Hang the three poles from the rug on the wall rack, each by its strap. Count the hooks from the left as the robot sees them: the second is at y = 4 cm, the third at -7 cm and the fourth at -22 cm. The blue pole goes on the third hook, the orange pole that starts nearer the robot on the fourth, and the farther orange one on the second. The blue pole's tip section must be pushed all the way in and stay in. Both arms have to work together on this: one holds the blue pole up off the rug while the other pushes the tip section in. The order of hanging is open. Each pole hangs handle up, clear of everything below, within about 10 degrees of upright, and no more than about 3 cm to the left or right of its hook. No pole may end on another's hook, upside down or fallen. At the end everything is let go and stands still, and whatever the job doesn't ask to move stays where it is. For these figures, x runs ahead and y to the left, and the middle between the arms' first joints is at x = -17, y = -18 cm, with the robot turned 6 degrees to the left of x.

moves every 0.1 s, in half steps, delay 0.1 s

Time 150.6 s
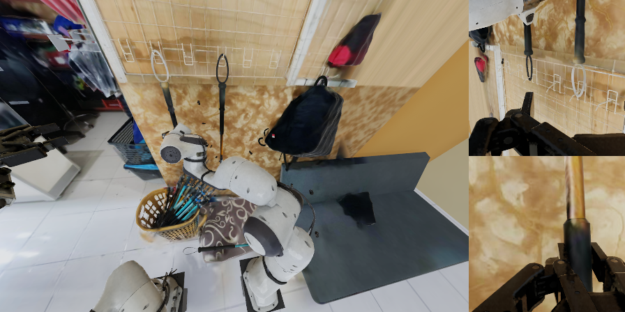C545 R429623415473536589404499471027e540601289 L386569335563505577423502563088e376644198

R499500498500500500527
R505496481500500500517
R511490465500500500508
R521478432
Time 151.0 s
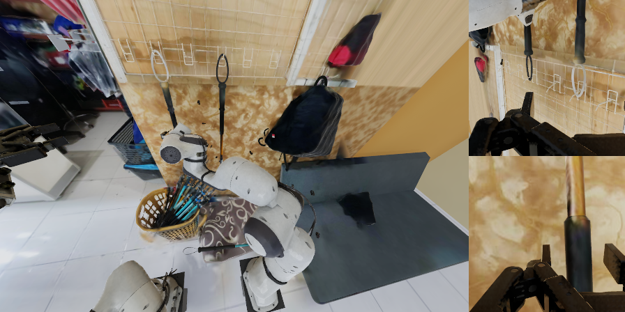C545 R430622414472535589404499471055e541601287 L386569335563505577423502563088e376644198

R529474411
R536512402495496489500
R540554405494490481500
R538598427490484476500
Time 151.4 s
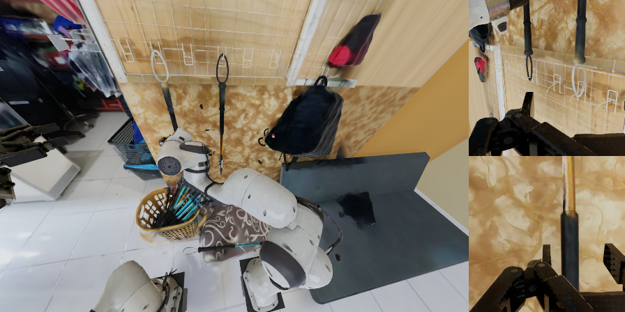C545 R435620396472538588405503469055e549597274 L386569335563505577423502563088e376644198

R538610440486482473500
R537618449484482472500
R534614446486480473500
R536614443486480473500
